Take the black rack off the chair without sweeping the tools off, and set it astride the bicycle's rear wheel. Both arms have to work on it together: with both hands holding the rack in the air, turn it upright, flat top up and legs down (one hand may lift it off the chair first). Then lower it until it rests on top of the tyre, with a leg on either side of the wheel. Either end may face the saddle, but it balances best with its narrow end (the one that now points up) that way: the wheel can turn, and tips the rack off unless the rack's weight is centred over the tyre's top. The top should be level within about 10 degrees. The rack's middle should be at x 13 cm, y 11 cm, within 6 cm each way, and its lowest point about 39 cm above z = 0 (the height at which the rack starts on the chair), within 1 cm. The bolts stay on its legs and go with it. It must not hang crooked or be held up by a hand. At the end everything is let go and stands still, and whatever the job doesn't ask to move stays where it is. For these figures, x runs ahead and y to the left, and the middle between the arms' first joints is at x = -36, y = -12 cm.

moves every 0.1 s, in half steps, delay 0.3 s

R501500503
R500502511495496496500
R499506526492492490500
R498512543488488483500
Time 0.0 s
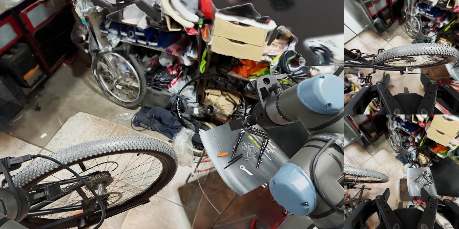C554 R554647351482588543593501537088 L411646294483588544594501534087

R500518557484486482500
R505526571480482480500
R510536584474478479500
R516548595470474480500
R525562604466472482500
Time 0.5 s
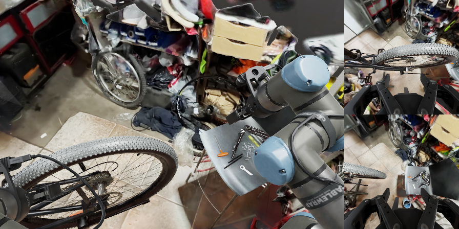C554 R554650361489594533589494546088 L411646294483588544594501534087

R537578611464470488500
R549594614460470491500
R562610616458470496500
R573624610457470503500
R585638602458472510500
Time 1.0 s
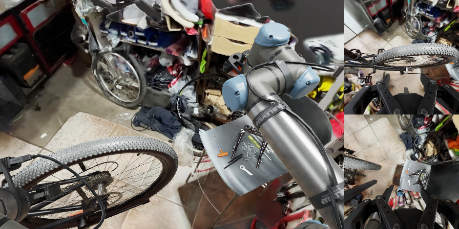C554 R559663382497600508577497564088 L411646294483588544594501534087

R593648590460474515500
R601654577463476518500
R604654562465480524500
R604654547469482525500
R597648533472486527500
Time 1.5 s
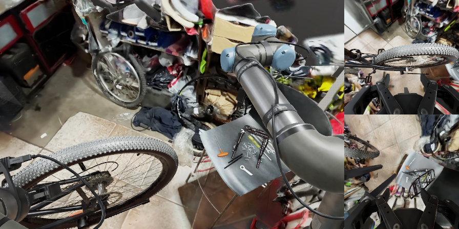C554 R580696407493596472558527577088 L411646294483588544594501534087

R590636519477488527500
R577618509480490524500
R565598501485492519500
R547574499489496515500
R529546498493498510500
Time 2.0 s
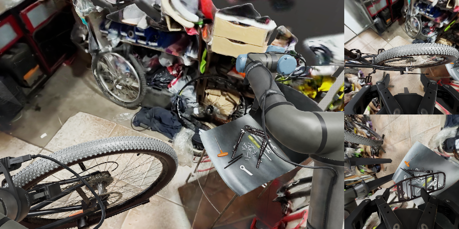C554 R601728414479584451541554574088 L411646294483588544594501534087

R512520499
R504506500
hold
hold
hold
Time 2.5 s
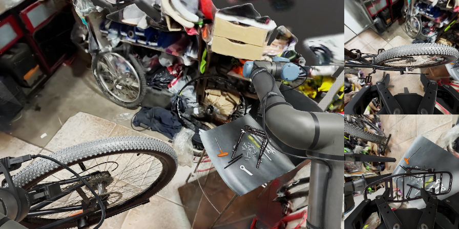C554 R608738414474580446535560572088 L411646294483588544594501534087

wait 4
R494510495500500500460
R488518488500500500460
R486518487500500500460
R485512489503498499460
R485512489503498499468
R486512487501498498476
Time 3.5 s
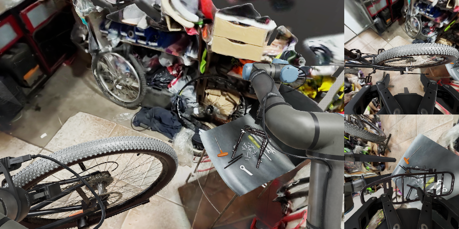C554 R607741412474580445535560572056 L411646294483588544594501534087

R488512488500500500488
R490512489
R489512491
R490508493
R492508494
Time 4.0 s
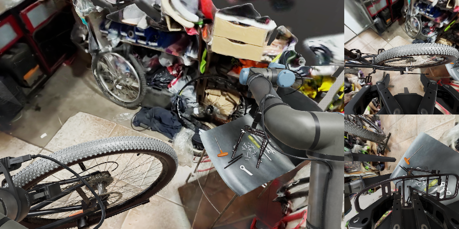C554 R604745409474580446535560572024 L411646294483588544594501534087

R493506492
R494506493
R494504495
R495504496
R494504495
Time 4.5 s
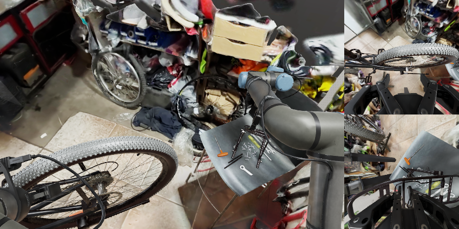C554 R603748407474580446535560572024 L411646294483588544594501534087

R495502496
R495502498
R496500498
R495502498
R495500498
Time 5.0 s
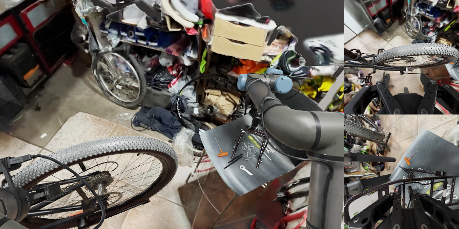C554 R602750406474580446535560572024 L411646294483588544594501534087

R495500498
R496500498
R496500498
R496500498
R497500497
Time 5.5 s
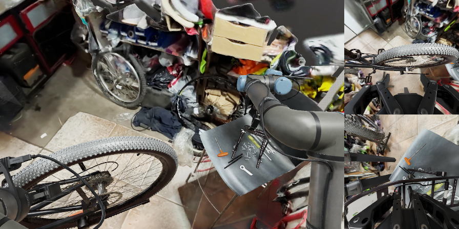C554 R602751405474580446535560572024 L411646294483588544594501534087

R496500498
R496500498
R496500498
R495502496
R496500498
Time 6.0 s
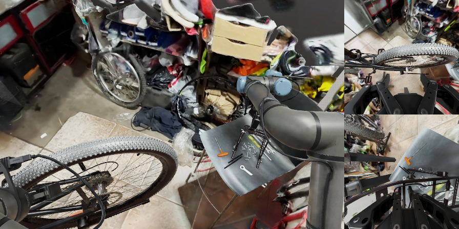C554 R602752405474580446535560572024 L411646294483588544594501534087

R496498500
R497496501
R497496501
R497496501
R497496501
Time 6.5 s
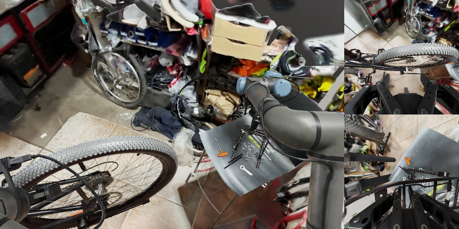C554 R601752404474580446535560572024 L411646294483588544594501534087

hold
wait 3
R500500500500498500477
R500500500500498500477
R502500501500498500478
R502500501501500498490
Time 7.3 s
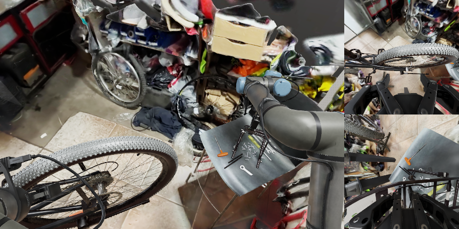C554 R601752404474580446534560572023 L411646294483588544594501534087

R505492509500500500490 L492496507500500504500
R509484515500500500490 L485494513501500507500
R506484516 L485494513501500507500
R509486515 L487496514503500508500
R510486516 L485494518502500510500
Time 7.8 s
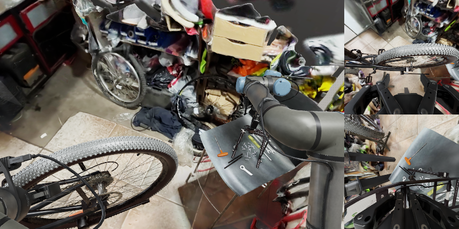C554 R602750406475580446534560573011 L410645295481587545594503534087

R513480524 L482492520504500511500
R511484518 L484492517503500508500
R511484520 L485492518503500508500
R511484518 L486492520502500510500
R512482521 L485490524504500511500
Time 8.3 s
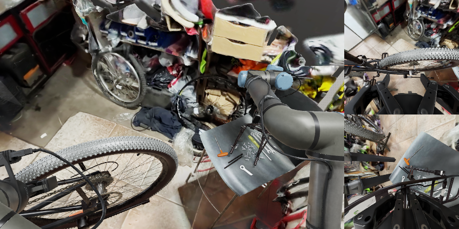C554 R603746410475580446534559573011 L406643299475585547593509535087

R512482521 L486490522504500511500
R510480516 L486490520505500509500
R508476512 L488490521504498511500
R506472507 L487488523504498511500
R505474509 L490490522505500509500
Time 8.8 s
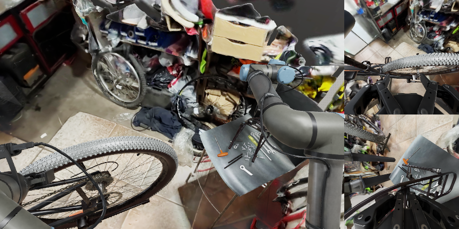C554 R606742415475580446534559573010 L403641304468581549592515535087

R505474504 L491488520505500509500
R504472502 L492488523505500509500
R503468499 L491486525505500509500
R502472501 L492492518504500506500
R500472500504506502491 L493490516506500507500
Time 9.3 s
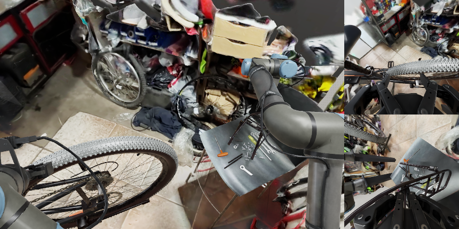C554 R606736416475580446534560573010 L401638308461576552591521536087

R496474498505512504491 L494490517506498507500
R493468497509522509491 L495488520505500509500
R492470499510528511491 L495488520505500509500
R492468499511534514491 L495488520506500507500
R492470499511532514491 L495488520506498507500
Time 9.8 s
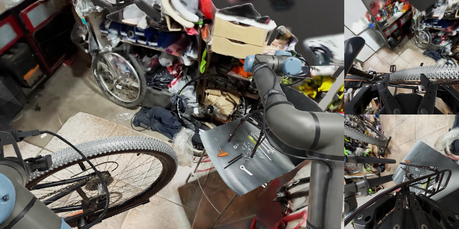C554 R605730416470581450537559572010 L399635313457572554589525538087

R495480498507522510491 L498492514
R496480498507518508491 L499492513505500504500
R496480500507520508491 L499492513505500504500
R496478498509522509491 L501490513505500504500
R494476499508524510491 L500490515504500506500
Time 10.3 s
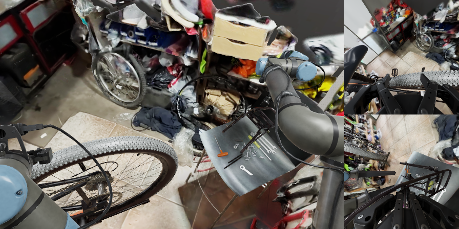C554 R604725416454581463547557567010 L398633316453568556588528539087

R494474499510528511491 L499486517506500507500
R492470499511532514491 L499484522507500508500
R492468499512532512491 L500486520508500506500
R492468499510528511491 L502486521508500506500
R494468499509524509491 L502486521507500508500
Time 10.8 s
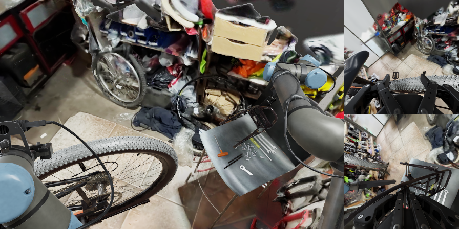C554 R602720416441578481556557561010 L398630320450563559586531541087

R496480500506512507491 L501492513505500504500
R500490500503504503491 L500498504
hold
hold
hold
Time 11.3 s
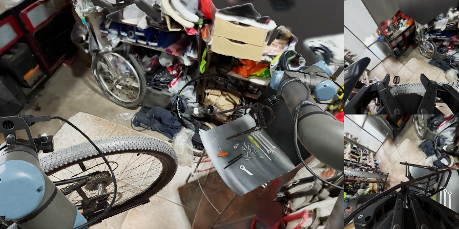C554 R600714415434575495561557555010 L398627323447558562585532542087

hold
L501500503
L500494509503500503500
L503486517508500506500
L505476527514500508500
L508470535518500508500
L512464541522500510500
L520458544526500512500
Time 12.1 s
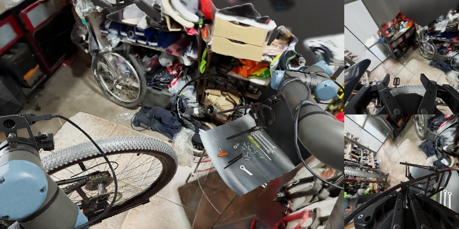C554 R601714415434575495561557555010 L398625326446553565584533544087

L527452547530500511500
L535446549534502511500
L543444546537502510500
L552442541542504510500
L559440535545506507500
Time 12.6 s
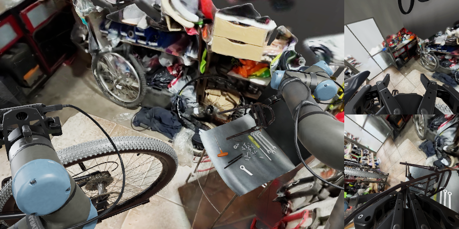C554 R601714415434575495561557555010 L403615336442533574581530550087

L566440530548508506500
L573440522547508504500
L578444511550508501500
L581448500551510499500
L583454491552512497500
